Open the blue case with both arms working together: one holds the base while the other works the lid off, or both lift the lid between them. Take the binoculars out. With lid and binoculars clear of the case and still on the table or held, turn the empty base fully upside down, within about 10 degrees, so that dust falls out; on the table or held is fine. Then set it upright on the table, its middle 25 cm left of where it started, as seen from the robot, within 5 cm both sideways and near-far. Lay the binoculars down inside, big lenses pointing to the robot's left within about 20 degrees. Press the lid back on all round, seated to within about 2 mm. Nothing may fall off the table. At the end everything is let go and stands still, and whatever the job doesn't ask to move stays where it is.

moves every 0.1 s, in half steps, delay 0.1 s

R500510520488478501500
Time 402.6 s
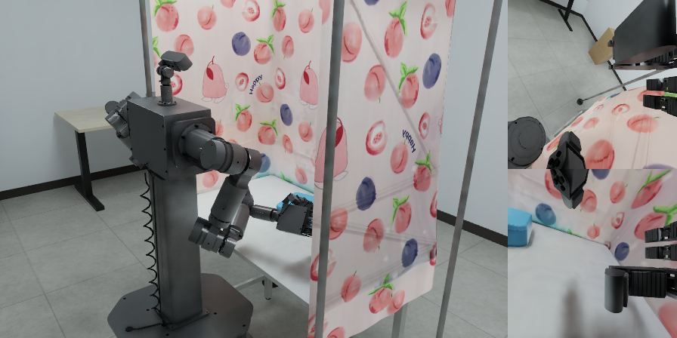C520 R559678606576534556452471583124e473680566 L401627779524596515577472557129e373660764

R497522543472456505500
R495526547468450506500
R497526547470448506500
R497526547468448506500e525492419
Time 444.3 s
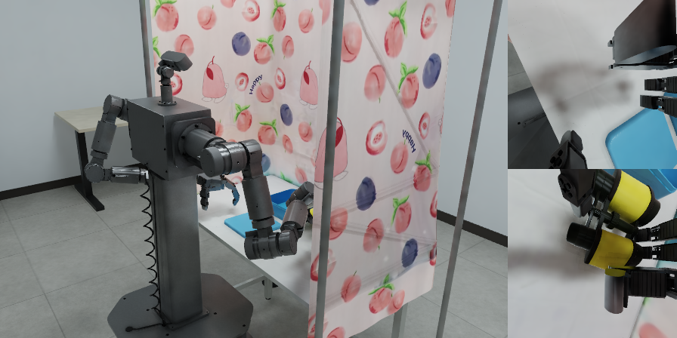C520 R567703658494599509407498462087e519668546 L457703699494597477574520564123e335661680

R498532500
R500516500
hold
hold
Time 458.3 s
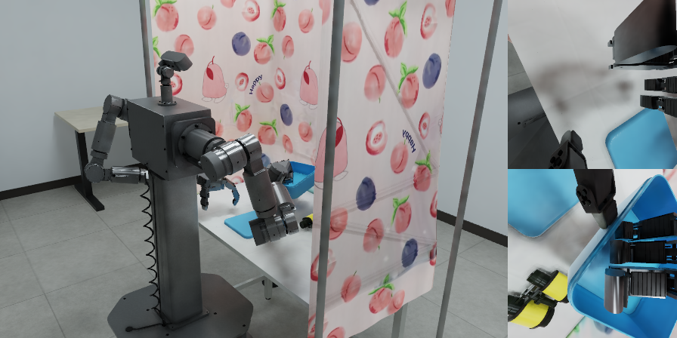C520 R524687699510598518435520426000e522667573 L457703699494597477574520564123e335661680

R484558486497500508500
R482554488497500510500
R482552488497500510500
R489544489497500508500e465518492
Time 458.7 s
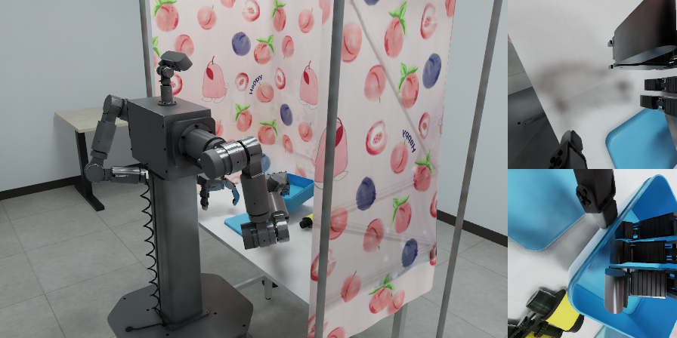C520 R520699697502599517435514425000e515671570 L457703699494597477574520564123e335661680

R491538493497502506500e469514496
R489534495497502508500
R493530495497500506500
R494516497
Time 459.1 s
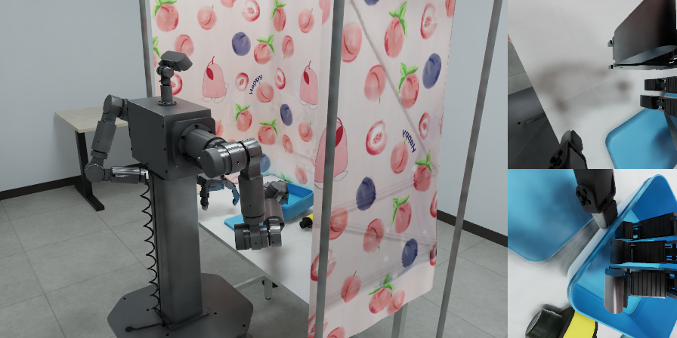C520 R518708695497599514434508426000e510674569 L457703699494597477574520564123e335661680

R498504498
hold
hold
R500500500500500500520
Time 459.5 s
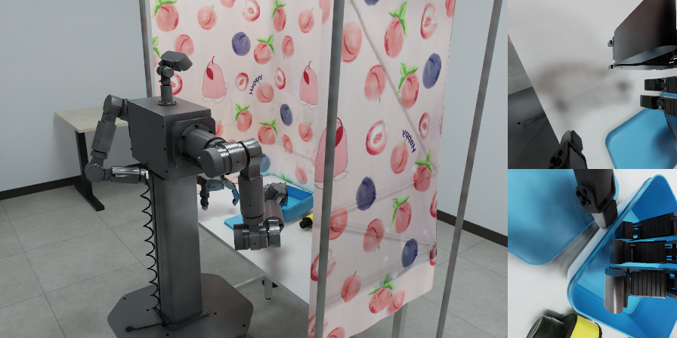C520 R518709695496599513434507426000e510674568 L457703699494597477574520564123e335661680

R500500500500500500520
R500500500500500500512
hold
hold
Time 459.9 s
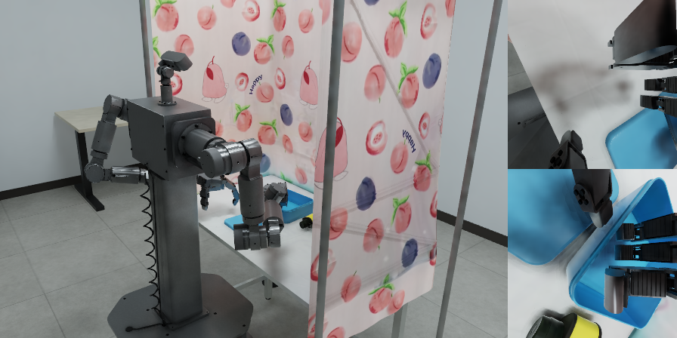C520 R518709695496599513434507426017e510674568 L457703699494597477574520564123e335661680

hold
R500500500500500500526
R500500502500500500526
R500500500500500500513
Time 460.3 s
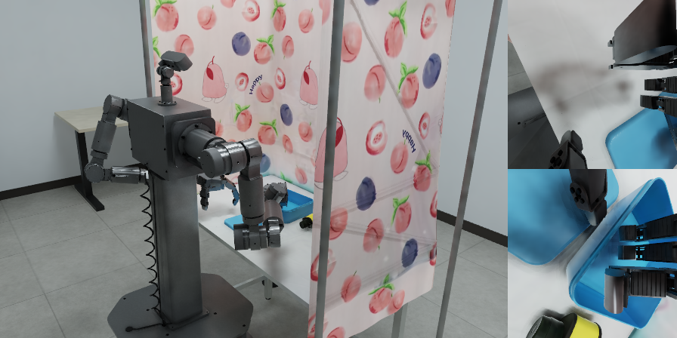C520 R518709695496599514434507426035e510674568 L457703699494597477574520564123e335661680

hold
hold
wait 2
R500470500500502500508
R500440500500506500508
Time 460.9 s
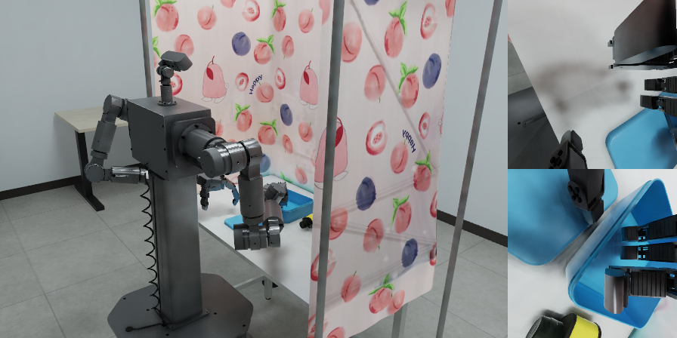C520 R518708695496599514433507426043e511674569 L457703699494597477574520564123e335661680

R507428495500508502514
R515428488498510502511
R538448463498516502518
R561470440498522502515e493508459
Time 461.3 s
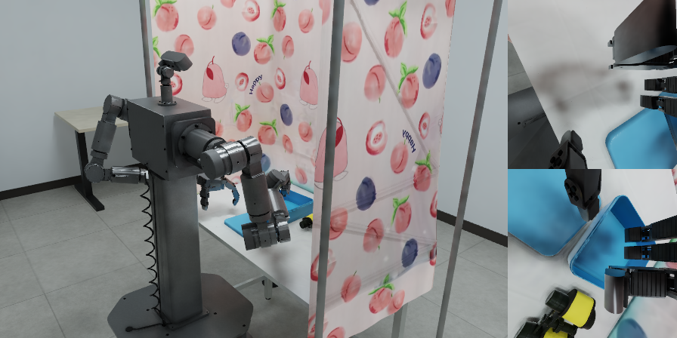C520 R521693693496599514428507431061e517671568 L457703699494597477574520564123e335661680

R574486431496526502519e484512452
R570494429497524506514
R574494427496524504520
R574494429496524504515
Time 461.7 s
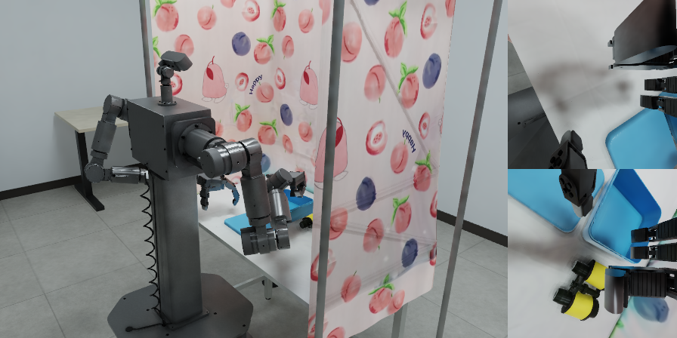C520 R536690678496599512417504445085e517671559 L457703699494597477574520564123e335661680

R572494429496524504519
R574494427496524504514
R574494427496524504519
R574494429496524502515
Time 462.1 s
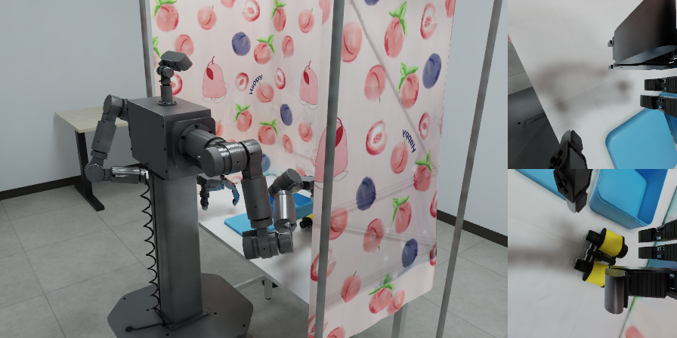C520 R552688663495599511408499461110e518670550 L457703699494597477574520564123e335661680

R541496459498514500507
R509500489
hold
hold
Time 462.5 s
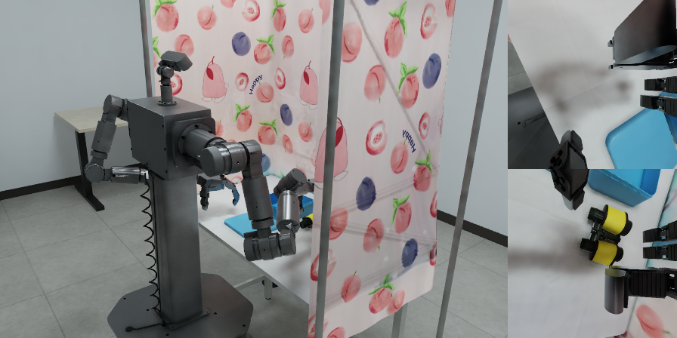C520 R561688655495599510405498470119e519668546 L457703699494597477574520564123e335661680

hold
hold
R517520510500496500490
R533542520500492500490
R533548520500492500489
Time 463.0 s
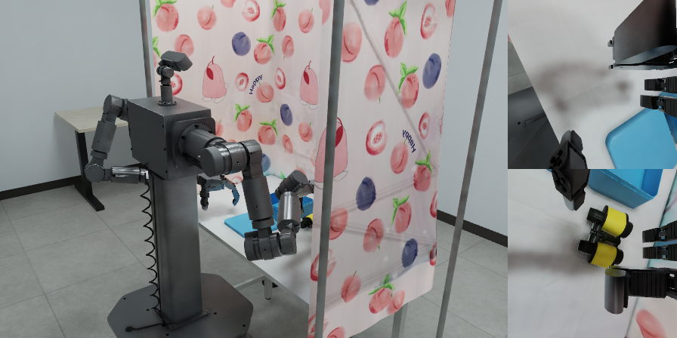C520 R561691657494599510406498467112e520668546 L457703699494597477574520564123e335661680

R528546519500494500493
R513542511
R504536502
R500532500
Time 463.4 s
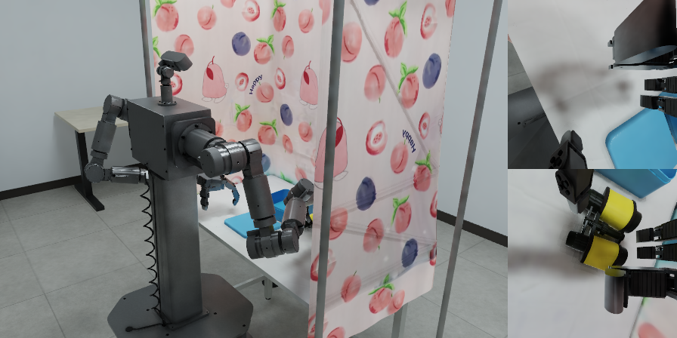C520 R566701660494599510407498463100e521668547 L457703699494597477574520564123e335661680

R500528500
R500526500
R498526500
R498516500500500500490
